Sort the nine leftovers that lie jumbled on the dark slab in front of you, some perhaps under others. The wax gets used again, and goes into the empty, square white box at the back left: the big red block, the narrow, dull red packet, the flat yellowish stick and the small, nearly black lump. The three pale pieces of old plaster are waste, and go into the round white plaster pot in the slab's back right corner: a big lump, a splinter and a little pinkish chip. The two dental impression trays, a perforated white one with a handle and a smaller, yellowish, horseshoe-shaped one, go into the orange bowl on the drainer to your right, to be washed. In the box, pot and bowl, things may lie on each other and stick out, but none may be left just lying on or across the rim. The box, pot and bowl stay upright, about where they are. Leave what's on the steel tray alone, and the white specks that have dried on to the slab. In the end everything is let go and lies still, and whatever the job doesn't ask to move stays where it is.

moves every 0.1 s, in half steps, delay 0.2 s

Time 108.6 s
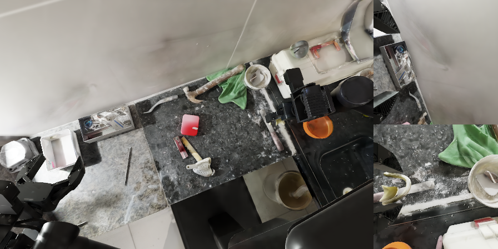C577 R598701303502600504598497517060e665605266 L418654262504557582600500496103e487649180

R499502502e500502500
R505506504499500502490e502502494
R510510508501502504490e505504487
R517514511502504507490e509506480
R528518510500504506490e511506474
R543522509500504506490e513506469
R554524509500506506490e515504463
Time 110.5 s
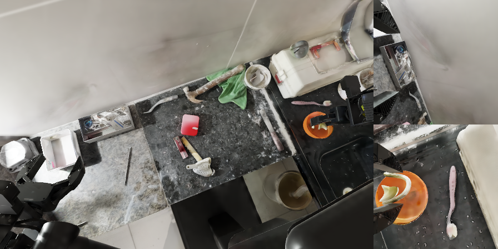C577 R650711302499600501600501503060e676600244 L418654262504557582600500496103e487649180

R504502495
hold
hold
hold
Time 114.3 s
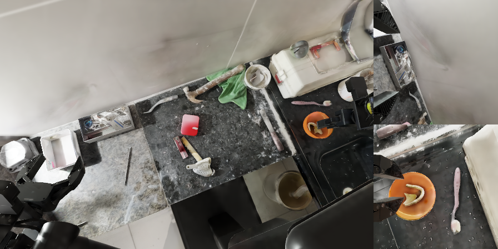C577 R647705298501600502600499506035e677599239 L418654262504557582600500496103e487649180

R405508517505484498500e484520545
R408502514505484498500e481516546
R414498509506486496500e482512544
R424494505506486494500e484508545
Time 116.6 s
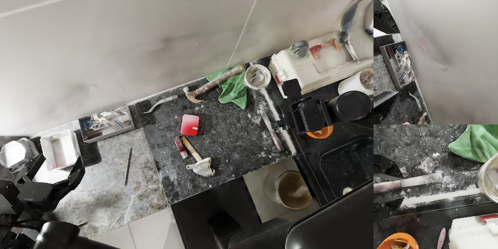C577 R600705298509599508597489521035e665608263 L418654262504557582600500496103e487649180

R315500482483524530500e419554547
R307490482482522526500e405546557
R308482478482518519500e391532567
R322476476485512512500e383516573
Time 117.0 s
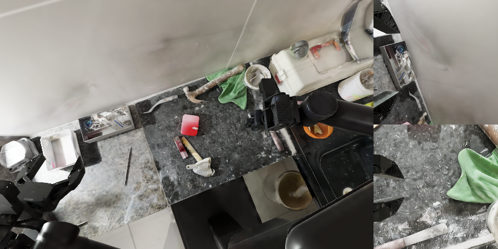C577 R566707293490599496599511501035e651619271 L418654262504557582600500496103e487649180

R342476477490508505500e378496573
R368478482497506497500e377478571
R396482493504504489500e379462565
R424486505510504484500e386452557
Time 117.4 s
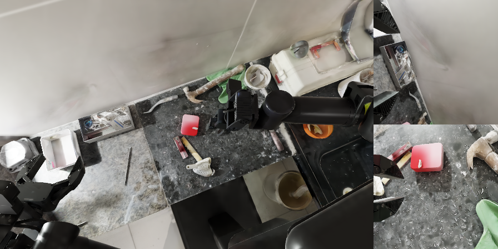C577 R532704287482597486598516488035e627621284 L418654262504557582600500496103e487649180

R449490518514504484500e399444544
R470492530517504483500e415444535
R485492535519504483500e429450526
R492492533516502486500e448460515
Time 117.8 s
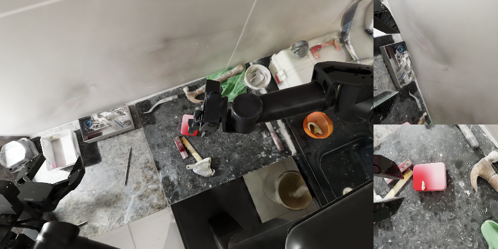C577 R518702287492599491599506484035e606613294 L418654262504557582600500496103e487649180

R498496523509500493500e469474508
R499498515e488488504
R500500506
hold
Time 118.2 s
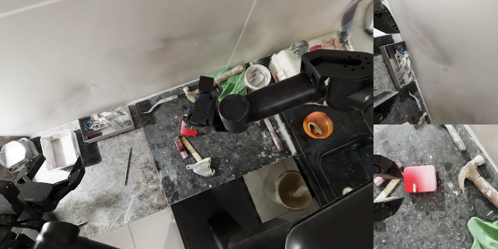C577 R517701292500600499599500483035e597606298 L418654262504557582600500496103e487649180

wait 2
R500518506
R502538511502498501500
R505558510
R505566508499496497500
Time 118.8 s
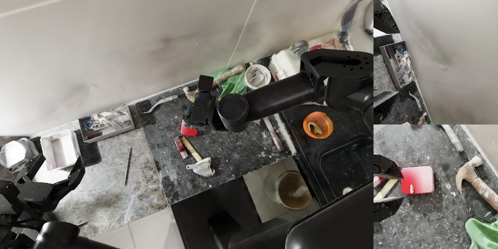C577 R516703293499600500599501483035e596607297 L418654262504557582600500496103e487649180

R505542504e498530482
R504528501e504528484
R499530496
R501526496
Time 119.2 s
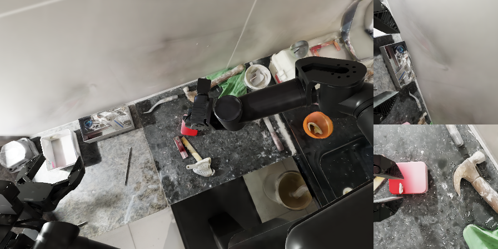C577 R517713295500600500599500485035e594611295 L418654262504557582600500496103e487649180

R499514496
R501506496500500500465
R501504498500500500465
R501502498500500500476
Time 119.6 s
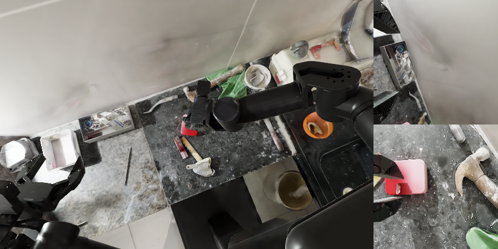C577 R517716295500600500599500484030e594614293 L418654262504557582600500496103e487649180

R501502498500500500479
R501502498500498500479
R501502498500500500479
R503488499
R503474499
R499456502
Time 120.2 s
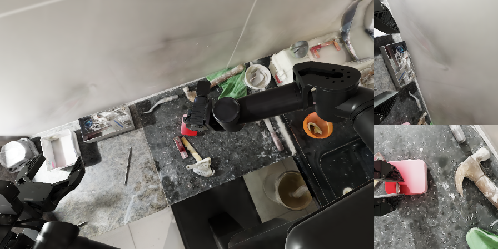C577 R517716295500600500599500485023e594613293 L418654262504557582600500496103e487649180

R495446507
R495466507
R497486508
R501496503
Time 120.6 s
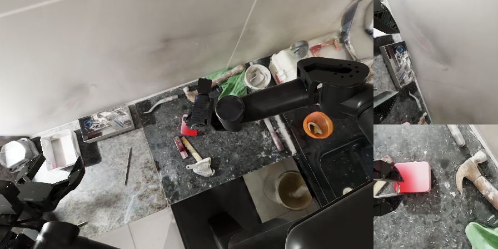C577 R517709294500600500599500485023e596611295 L418654262504557582600500496103e487649180

R501496503
R502498505
R502498505
hold
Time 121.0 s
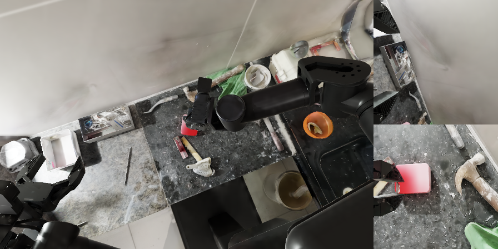C577 R517708294500600500599500485023e596611295 L418654262504557582600500496103e487649180

hold
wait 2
R506498513499502502490e512502502
R525496547496508505490e542506502
R560494594495518507490e579510499
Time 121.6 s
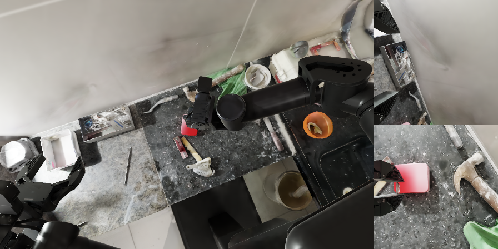C577 R517708295500600500599500484023e598611295 L418654262504557582600500496103e487649180

R605492640497528508490e613510494
R655488666502532507490e633502484
R701480674505532504490e643492475
R726472662509530499490e637480467
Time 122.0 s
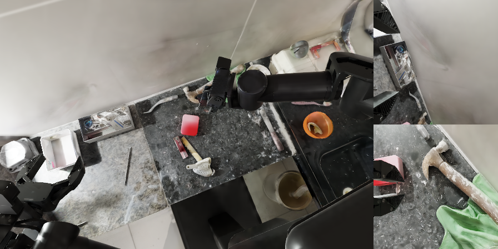C577 R532705317494600498596505472023e614611295 L418654262504557582600500496103e487649180

R728464635512528496490e619474464
R693464595511520493490e592474467
R623476553506512494490e552482478
R547492517e520494490
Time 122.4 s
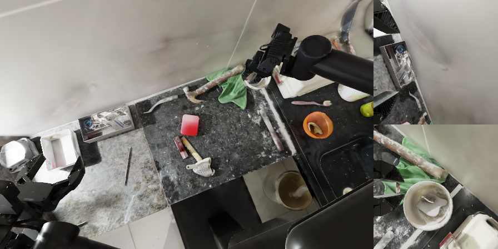C577 R576698347496600506589507455023e639608289 L418654262504557582600500496103e487649180

R508502501
R501504498
hold
hold
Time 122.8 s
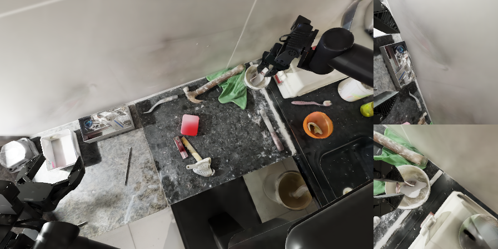C577 R587696352498600508587506452023e644606287 L418654262504557582600500496103e487649180

hold
R499522497
R499540497
R502550494
R502552494
R501548496
R499544496
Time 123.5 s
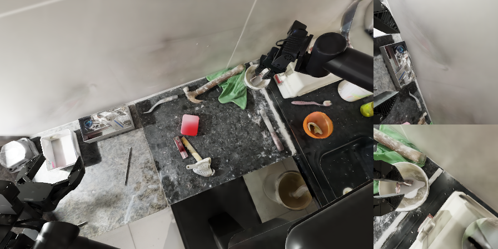C577 R587703352498600509587506452023e642608287 L418654262504557582600500496103e487649180

R501526496500500500514
R501510496500500500514
R501502498500500500512
R501500498500500500505
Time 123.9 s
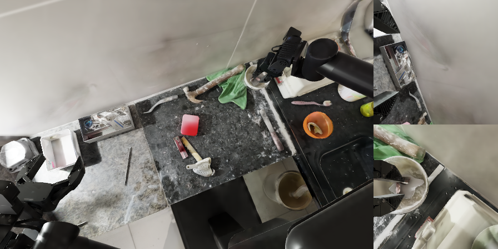C577 R587710352498600509587506452027e640610287 L418654262504557582600500496103e487649180

hold
hold
hold
hold
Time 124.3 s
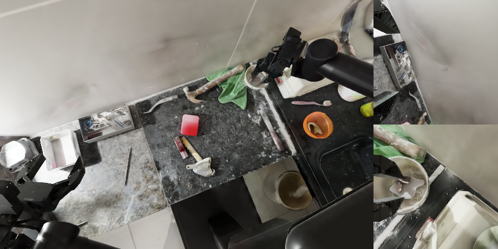C577 R587710352498600509587506452035e640610287 L418654262504557582600500496103e487649180

R501474498
R501448496
R507426486502500501493
R509416474502500501493
R507450481500498500495
R500486494
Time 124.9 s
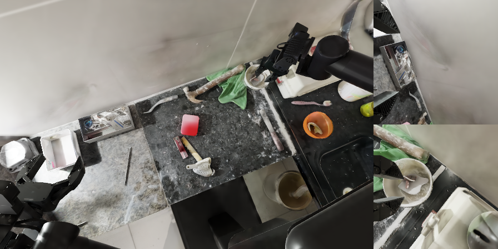C577 R588699349498600508587506452032e645607286 L418654262504557582600500496103e487649180

hold
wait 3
R477504494501492503500e495504502
R418514473502470505500e473514511
R338524435505440510500e443528524
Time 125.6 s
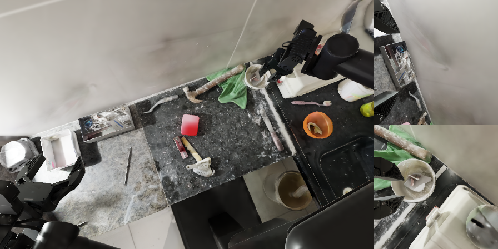C577 R588696347498600509588506453030e648605285 L418654262504557582600500496103e487649180

R272526388507412515500e414536533
R244522338509390516500e389536537
R247514288512374515500e368530536
R282508256513366511500e356520529
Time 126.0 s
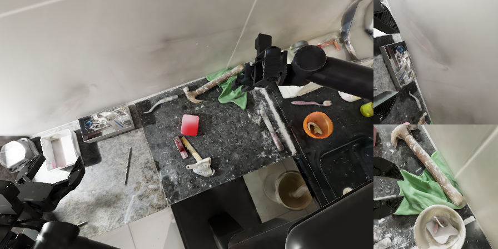C577 R554701330486599509599514501030e635610289 L418654262504557582600500496103e487649180

R341508245515364505500e351508519
R404510266517370500500e357496508
R459514307519382494500e370488500
R493514359520402490500e391482495
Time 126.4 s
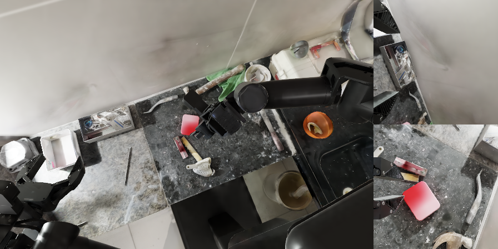C577 R515704281475597499554515583030e608614294 L418654262504557582600500496103e487649180

R510512412520428492500e418482492
R509508457512456496500e453488494
R505504487505482498500e480494497
hold
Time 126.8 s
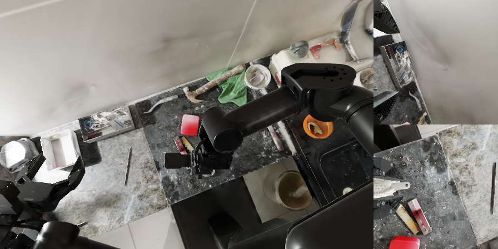C577 R513707255482598497494502600030e588611293 L418654262504557582600500496103e487649180

hold
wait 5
R490526498
R479552499502496501500
R490558492
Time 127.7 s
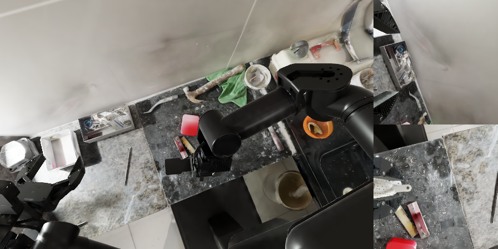C577 R513708254482598498489500599030e585611292 L418654262504557582600500496103e487649180

R499552491
R502534494
R503516492e505522487
R499504496498500499471e506518489
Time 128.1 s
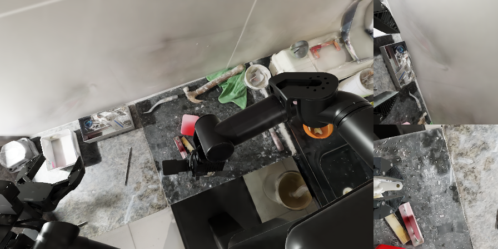C577 R510718254482598499487499599030e582615289 L418654262504557582600500496103e487649180

R502502494498500499471
R500502500500500500481
R503502499498502499483
R503500499498502499483
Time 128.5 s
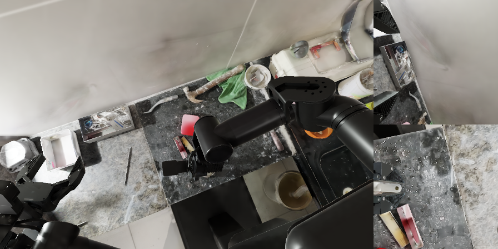C577 R510719254483598498487499599018e583617288 L418654262504557582600500496103e487649180

R503502499500500500483
R503478499
R503454499
R495428502
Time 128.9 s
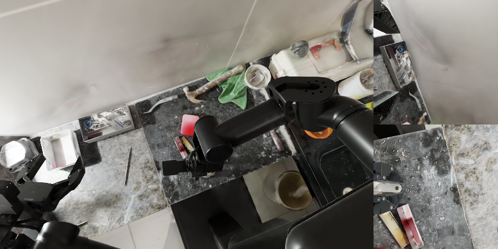C577 R511718253483599498487500599018e583616288 L418654262504557582600500496103e487649180

R492416505
R491446507
R493482508
R499498504
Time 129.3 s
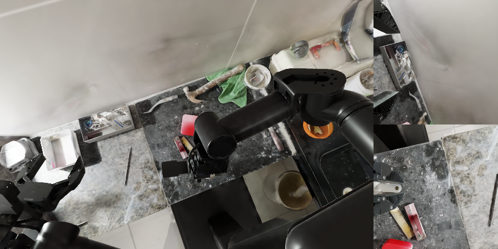C577 R511706253483599498487500599018e584613291 L418654262504557582600500496103e487649180

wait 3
R498498499497504501490e506502500
R499496491492514505490e526516499
R500492483483528511490e555534494
R506490483476540513490e583548487
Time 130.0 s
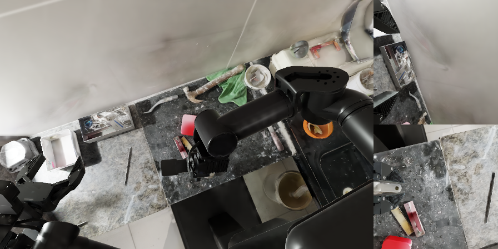C577 R510704253482598498489500599018e586613291 L418654262504557582600500496103e487649180

R517490495473554511490e606556477
R535492515473566511490e628556463
R564500540475574506490e647548451
R600506559480578497490e658532438
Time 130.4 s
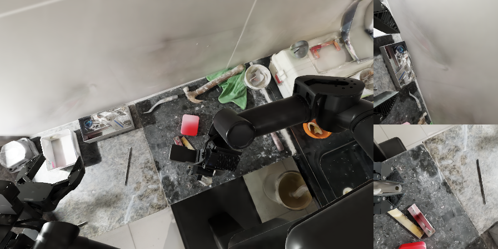C577 R512702253471595491521516597018e603621288 L418654262504557582600500496103e487649180

R634512571486580491490e662512429
R670516572492576482490e661488424
R696514568496570475490e650462426
R707502557500564470490e634440434
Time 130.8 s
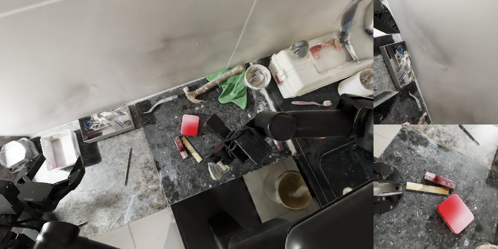C577 R534703267470595498569523568018e634626276 L418654262504557582600500496103e487649180

R706490542503554467490e614426443
R688480527506542466490e592418457
R662472516505532468490e570420472
R629470508503524474490e549428482
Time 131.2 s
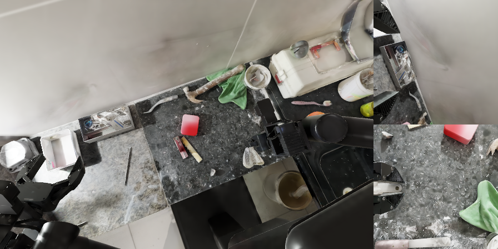C577 R575702280493599509595504532018e660614264 L418654262504557582600500496103e487649180

R592474505503516480490e533444491
R553484500502508488490e517466495
R520494497e508486496
R505498498
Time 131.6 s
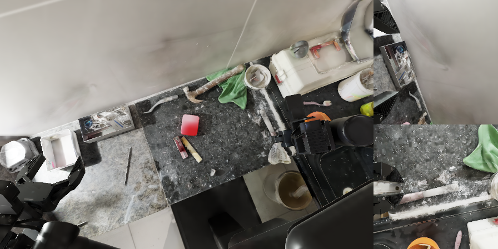C577 R598696282511599512598487517018e669602261 L418654262504557582600500496103e487649180

hold
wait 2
R501502503502504501490e501500498
R502506513503512503490e501506492
R505512527507524505490e502512482
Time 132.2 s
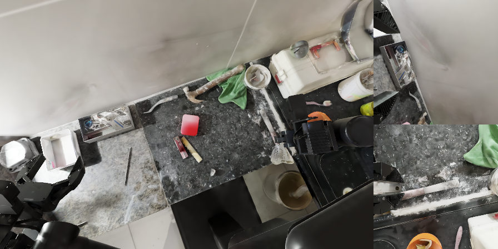C577 R600696282513598512598486516018e670601260 L418654262504557582600500496103e487649180

R513518541511538506490e503518474
R528522546511546506490e507520462
R551522554513554505490e511518453
R579522558518560504490e511514445
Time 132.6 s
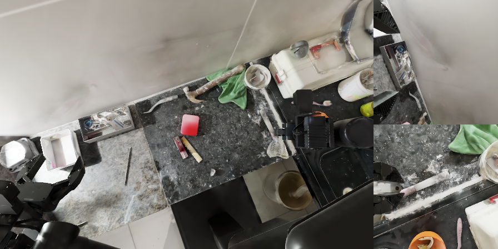C577 R602698290512598516599489495018e671603256 L418654262504557582600500496103e487649180

R608522554520564499490e514506437
R639516544519566494490e515502435
R658506533520562490490e515492433
R672496524522558487490e516484438
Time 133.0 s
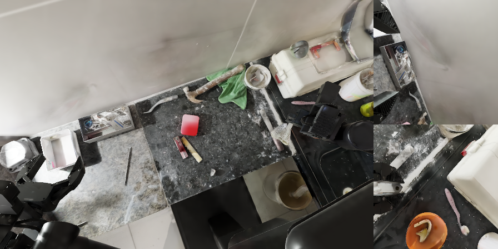C577 R619701303519595523587494451018e673605246 L418654262504557582600500496103e487649180

R669488510521552484490e514480443
R651480499519542483490e511480453
R617480493514530486490e509480463
R573486492507518492490e506486479
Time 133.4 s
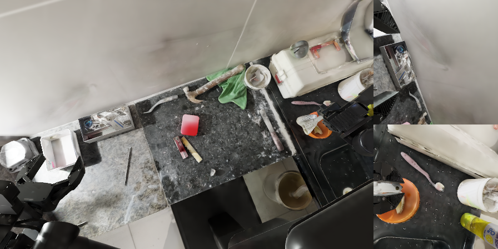C577 R652699308538588527561499421018e676602234 L418654262504557582600500496103e487649180

R531494496503506497490e502494490
R509498499
hold
hold
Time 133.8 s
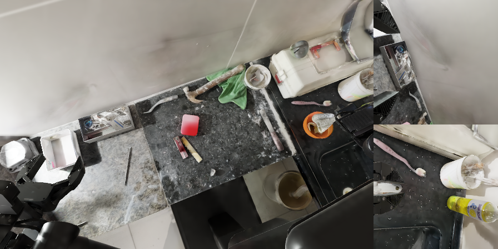C577 R664697308545585527552500415018e677600230 L418654262504557582600500496103e487649180

hold
R501520498
R500538500
R501546498
R499546502
